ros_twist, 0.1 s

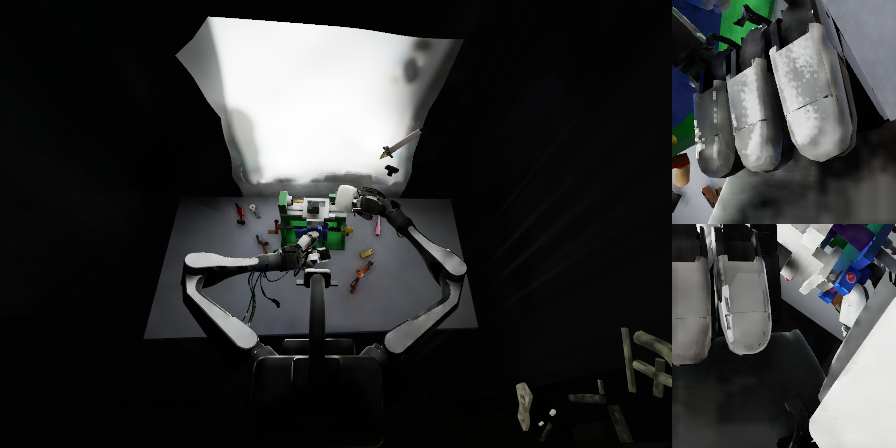R 559 -131 175, 1 -6 -100, -52 -85 5, 89, tips 34 133 70, 39 17 79, 26 76 4, 40 74 -8, 53 73 -26. L 473 23 108, 100 -4 -1, -1 -1 -100, 16, tips 37 -94 69, 36 -51 71, 20 -73 12, 33 -72 -2, 47 -71 -16. Camera -172 -18 1301, 51 -3 -86, -1 -100 2

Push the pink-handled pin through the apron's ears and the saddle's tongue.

right_twist: {linear: {x: 0.000, y: 0.000, z: 0.000}, angular: {x: 0.00, y: 0.00, z: 0.00}}
right_gripper: {position: 0.094}
right_thumb: {thumb_x: 0.000, thumb_y: 0.000, thumb_z: 0.000}
right_index: {index_x: 0.000, index_y: 0.000, index_z: 0.000}
right_middle: {middle_x: 0.000, middle_y: 0.000, middle_z: 0.000}
right_ring: {ring_x: 0.000, ring_y: 0.000, ring_z: 0.000}
right_little: {little_x: 0.000, little_y: 0.000, little_z: 0.000}
left_twist: {linear: {x: 0.002, y: -0.012, z: 0.002}, angular: {x: 0.00, y: 0.00, z: 0.00}}
left_gripper: {position: 0.000}
left_thumb: {thumb_x: 0.000, thumb_y: 0.000, thumb_z: 0.000}
left_index: {index_x: 0.000, index_y: 0.000, index_z: 0.000}
left_middle: {middle_x: 0.000, middle_y: 0.000, middle_z: 0.000}
left_ring: {ring_x: 0.000, ring_y: 0.000, ring_z: 0.000}
left_little: {little_x: 0.000, little_y: 0.000, little_z: 0.000}
